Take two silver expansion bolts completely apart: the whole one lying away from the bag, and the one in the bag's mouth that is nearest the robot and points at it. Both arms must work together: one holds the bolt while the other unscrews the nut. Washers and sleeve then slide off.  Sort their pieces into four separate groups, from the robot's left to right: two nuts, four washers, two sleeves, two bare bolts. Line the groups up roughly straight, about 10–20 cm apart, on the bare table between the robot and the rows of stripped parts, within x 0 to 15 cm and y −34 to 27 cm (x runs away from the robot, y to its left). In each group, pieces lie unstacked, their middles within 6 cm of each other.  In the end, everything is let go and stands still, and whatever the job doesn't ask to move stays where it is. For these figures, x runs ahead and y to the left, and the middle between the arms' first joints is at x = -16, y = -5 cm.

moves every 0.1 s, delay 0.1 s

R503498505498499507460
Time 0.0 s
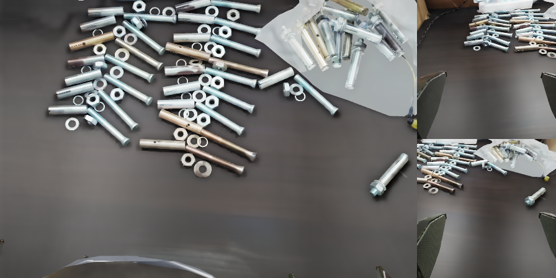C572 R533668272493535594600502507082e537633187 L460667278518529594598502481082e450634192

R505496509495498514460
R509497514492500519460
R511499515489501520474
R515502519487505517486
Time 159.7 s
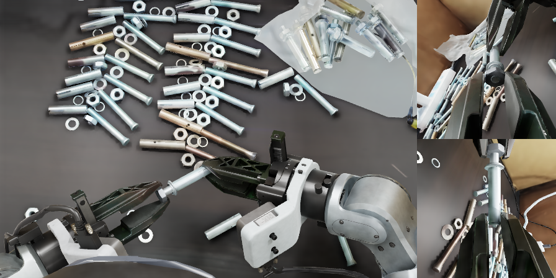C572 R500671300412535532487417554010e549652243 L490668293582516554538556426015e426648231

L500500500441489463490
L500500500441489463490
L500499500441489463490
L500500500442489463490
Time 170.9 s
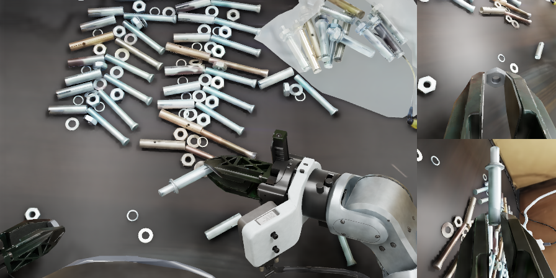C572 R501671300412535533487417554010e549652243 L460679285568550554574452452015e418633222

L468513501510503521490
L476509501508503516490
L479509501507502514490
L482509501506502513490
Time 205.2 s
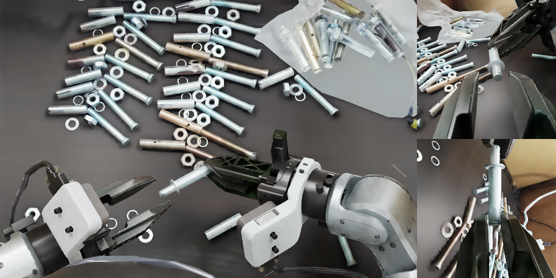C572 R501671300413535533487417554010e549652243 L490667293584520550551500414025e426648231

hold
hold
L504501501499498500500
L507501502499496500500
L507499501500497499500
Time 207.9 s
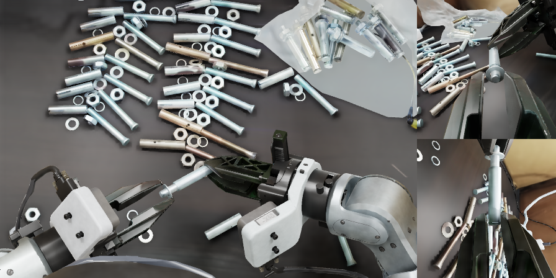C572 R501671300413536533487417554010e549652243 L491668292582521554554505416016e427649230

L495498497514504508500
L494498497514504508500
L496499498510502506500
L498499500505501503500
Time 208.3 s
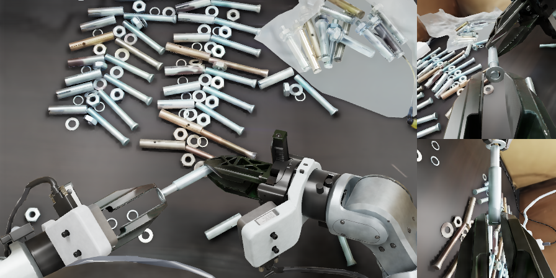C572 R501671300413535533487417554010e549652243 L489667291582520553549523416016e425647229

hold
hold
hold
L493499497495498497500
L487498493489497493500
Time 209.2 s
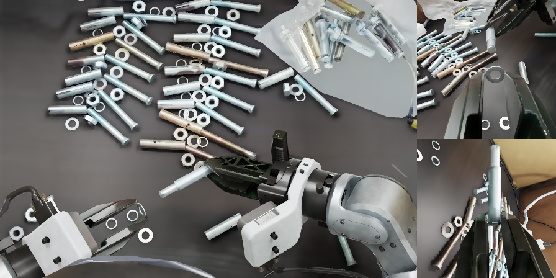C572 R501671300413536533487417554010e549652243 L484670288580530552551513415016e422643226

L487530489485497513500
L488529489486497512500
L492523490488498509500
L494520492490499508500
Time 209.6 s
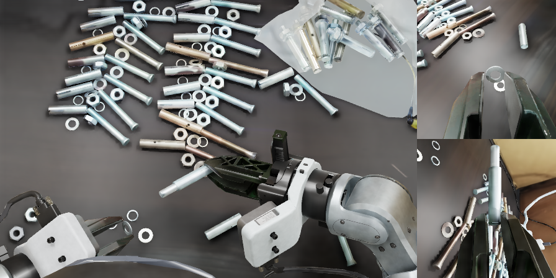C572 R501671300413536533487417554010e549652243 L479680285573549548552507415016e420640227

L496517493492499507500
L496516494492499506500
L497513494493499504500
L497509495495499503500
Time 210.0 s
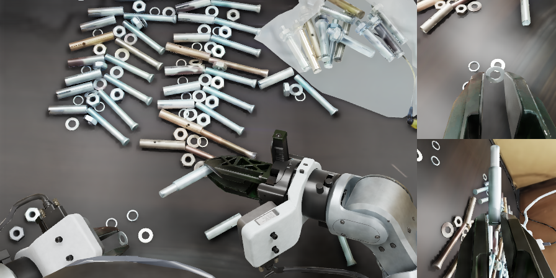C572 R501671300413536533487417554010e549652243 L478685283568559544552503415016e420640228

L498509496496499502500
L499510497496500502500
L500511498496500502500
L500512497495499502500
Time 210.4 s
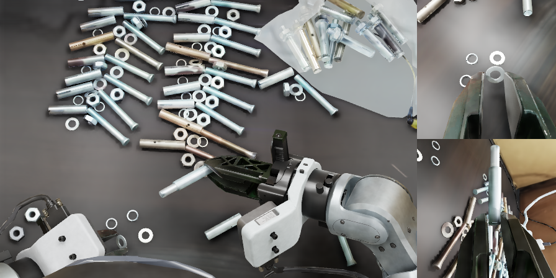C572 R501671300413536533487417554010e549652243 L477687282566562542552502415016e420641229

L500509497496499501500
L500506497
L500503498
L500502498
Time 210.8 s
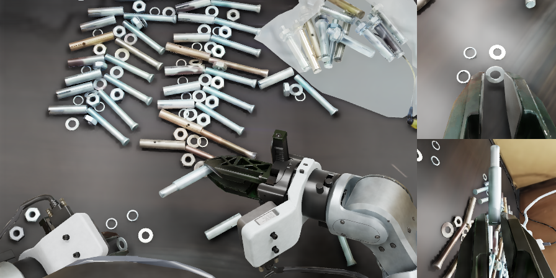C572 R501671300413536533487417554010e549652243 L477689282565564541553500415016e421642230

L500502498
L500502499
L500502499
hold
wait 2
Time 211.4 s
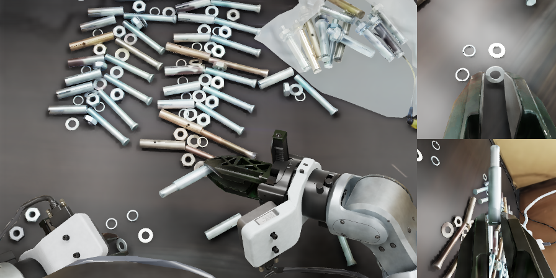C572 R501671300413536533487417554010e549652243 L477690282565565540553500415016e421642230

L500500500500500500514
L500500500500500500508
L500500500500500500505
hold
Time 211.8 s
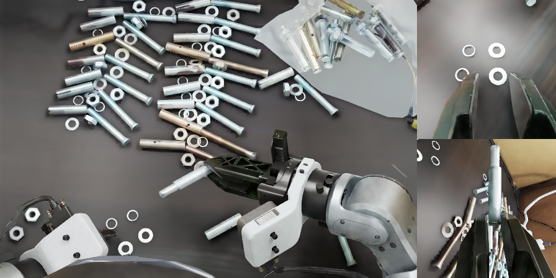C572 R501671300413536533487417554010e549652243 L477690282565565540553500415025e421642230

hold
hold
L504483502
L509466504501501500500
L520463511504502500500
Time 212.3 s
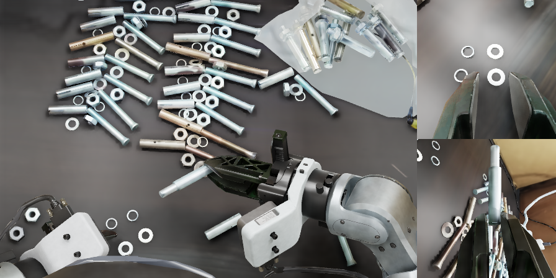C572 R501671300413536533487417554010e549652243 L478688282565565540553499415025e421642231

L528471515504502499500
L529482514503501500500
L528479512501501499500
L527471514501500497500
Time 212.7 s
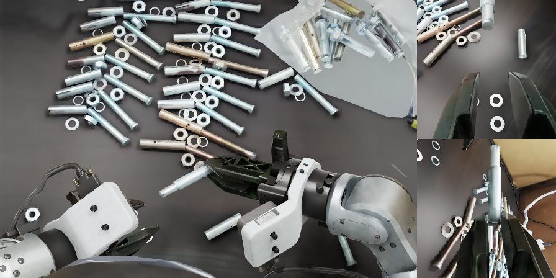C572 R501671300413536533487417554010e549652243 L487676288567561542551503414025e423645239

L512470509500499495500
L496474504498496495500
L495487505499497497500
L503495508e500497508
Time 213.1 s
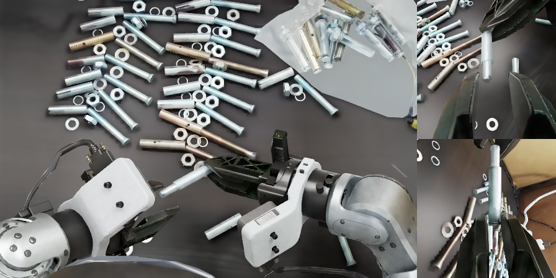C572 R501671300413535533487417554010e549652243 L491668291570558543553499415025e427648246

L508502509e502498510
L506504505
L505504504
L505503505
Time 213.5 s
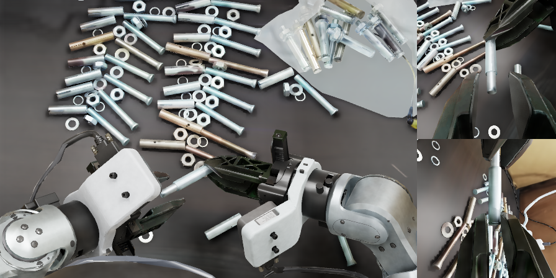C572 R501671300413535533487417554010e549652243 L493668293570557543553499415025e427647248

L506502507
L505503508
L505503508
L503502507
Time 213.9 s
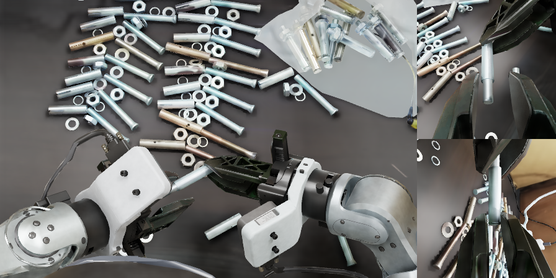C572 R501671300413536533487417554010e549652243 L496669294570557542553498415025e429648250

L501500506
L499499504
L500498504
L500497504
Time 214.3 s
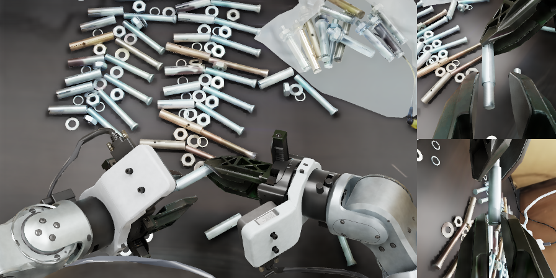C572 R501671300413536533487417554010e549652243 L496670294570558542553498415025e430649250

L499497504
L499498503
L499499503
L499498502
L500499501
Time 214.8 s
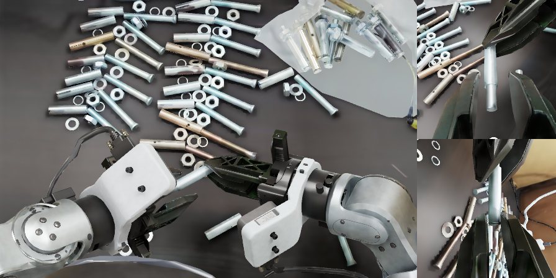C572 R501671300413536533487417554010e549652243 L496670295570557543553499415025e430649250

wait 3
L500500501
L499500502
L499500501500500500475
L499500501500500500475
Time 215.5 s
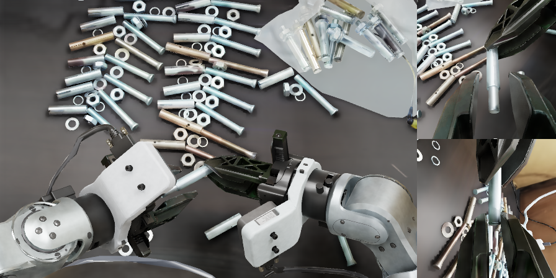C572 R501671300413536533487417554010e549652243 L496669295570557544554500416019e430649251

L499500501500500500488
L500500500500500499490
L500500500500500499490
L500500500500500500490
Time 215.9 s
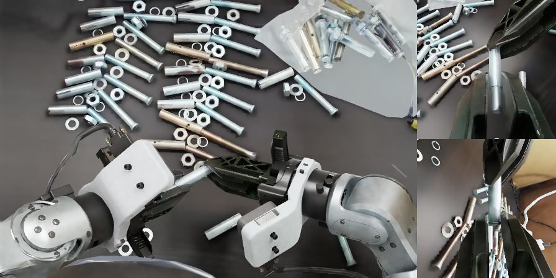C572 R501671300413536533487417554010e549652243 L496669296570557544554500416011e430649251

hold
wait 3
R500501500500500500509
L500501499
L499501499
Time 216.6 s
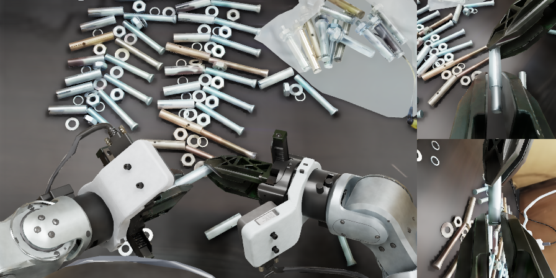C572 R501671300412535533487417554010e549652243 L496669296570557544554500416011e430649250

L497500498
L495499496
L493499496
R502501501 L495499497
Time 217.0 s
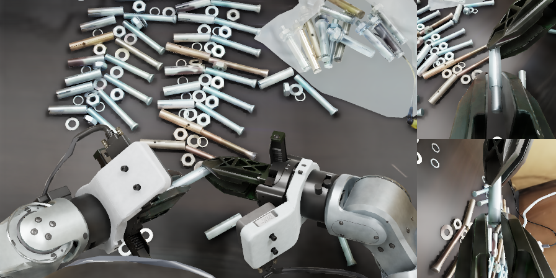C572 R500671300412534532487416553011e549652243 L495669295570556544554500416011e429648250

R503502502 L495500497
R504502503 L494500496
R505503503 L493500495
R506503503498502499500 L492500496
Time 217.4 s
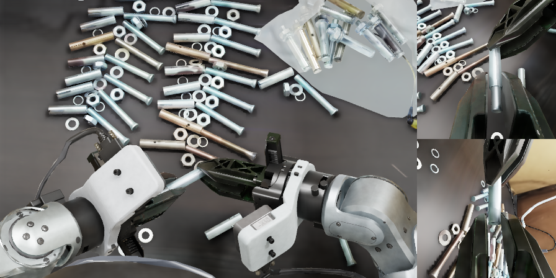C572 R499670299411533531486416552011e548653243 L494668294570556545554500416011e428647248

R507504504498503499500 L494501497e493493498
R509505505498504498500 L496502497
R510506505497505498500 L497503497
R510507506497505497500 L498504497
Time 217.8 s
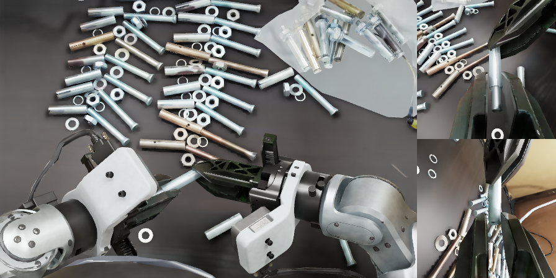C572 R498669299410531529487415551011e548653243 L493667294570555545554500416011e426646248

R510507506497505497500 L498504498
R510507505497505497500 L498504498
R510507505497505497500 L498504498
R510506505497504497500 L498504498
R510506506497504497500 L495503497
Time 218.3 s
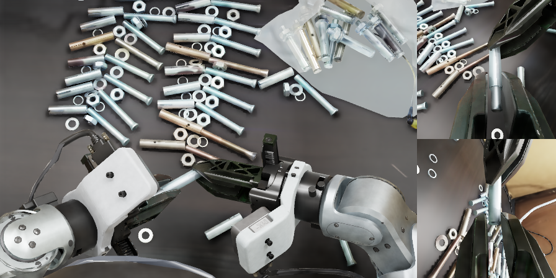C572 R498669299410532530487415551011e548653243 L493668294570555545554500416011e426646247

R510507505497504497500 L493503495
R510507505497505498500 L493503495
R511507506497505498500 L495503497
R513508507497506497500 L496504498
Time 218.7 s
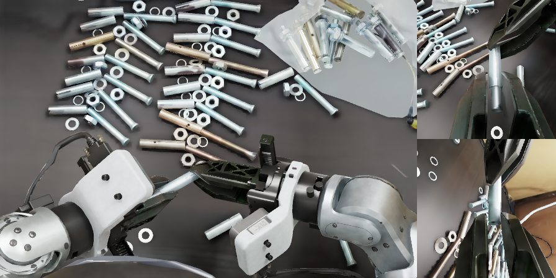C572 R497669298409531529486414550011e548653243 L492667293571555545554500416011e425645247

R513508507496506497500 L496504498
R513508507497506497500 L496504498
R513508507497506497500 L496504498
R513508507497506497500 L496504498
R513508507496506497500 L496505497
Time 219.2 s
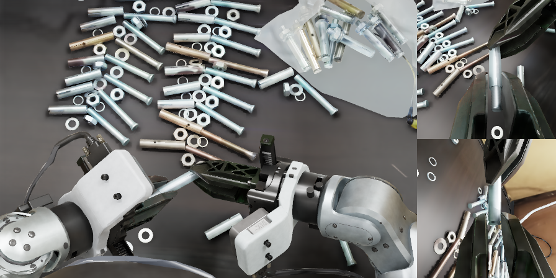C572 R497668298409531529487414550011e548653243 L492667293571555545554500416011e425645246

R513508507496506497500 L494505496
R513508507496506497500 L492504495
R513508507496506497500 L493504496
R514508508496506496500 L494504497
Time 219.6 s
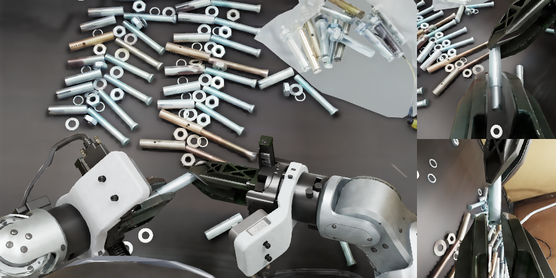C572 R497668298409530528487414550011e548653243 L491667293571554545554500416011e424645246

R515509509496507496500 L495505497
R515509509496507496500 L495505497
R515509509496507496500 L495505498
R515509509496507496500 L495505498
R515509509496507496500 L495506498498500502490
R515509509496507496500 L495505498
R515509509496507496500 L493505496
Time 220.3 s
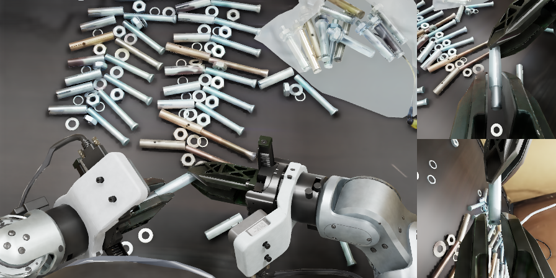C572 R496668298409530528487414549011e548653243 L491667293571554545554500416011e424645245

R515509509496507496500 L491505495498500503490
R515510509496507496500 L491506495498500503490
R516510510496507496500 L493506497499500503490
R517510510496508496500 L494506497498500503490
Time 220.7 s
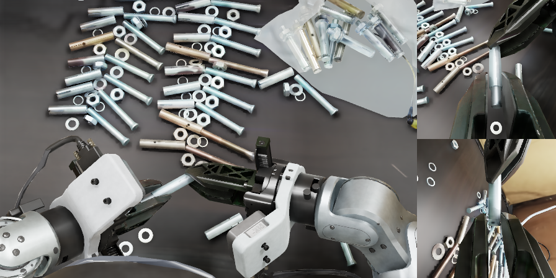C572 R496668297408529527487414549011e548653243 L490666292572553545554499416011e423644244

R517510510496508496500 L495506497498500503490
R517509510496508496500 L495507497498500503490
R517510510495507495500 L495507497498500503490
R517510510495507495500 L495507497498500503490
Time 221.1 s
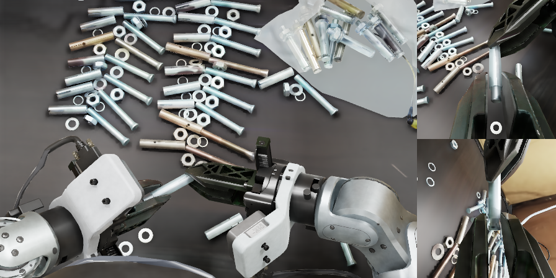C572 R496668297408529527487414549011e548653243 L490666292572553545554499416011e423644244

R517510510495508495500 L495507497498500503490
R517510510496508496500 L492507496498500503490
R517510510496508496500 L490506495498500503490
R517510510496508496500 L491506495498500504490
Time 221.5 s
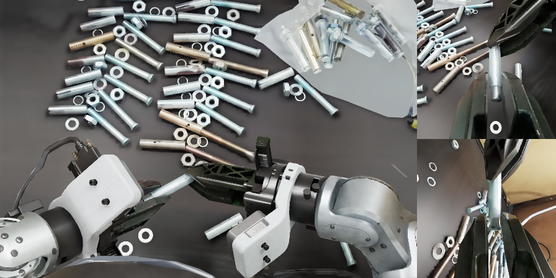C572 R496668297408529527487414549011e548653243 L490666292572553545554499416011e423644244

R517511511495508496500 L492506497499499504490
R510504503499503498500 L497504497
hold
R499497499
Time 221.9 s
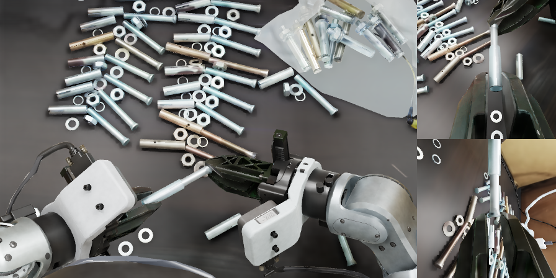C572 R501672301413536533487417555011e549652243 L488668291570556544554499416011e422643242

R499498499
hold
hold
hold
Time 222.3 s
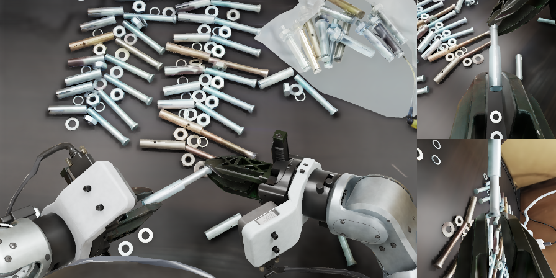C572 R501671300413536533487417554011e549652243 L488668291570556544554499416011e422643242

hold
R500499500500500500490
hold
R500499500500500500491
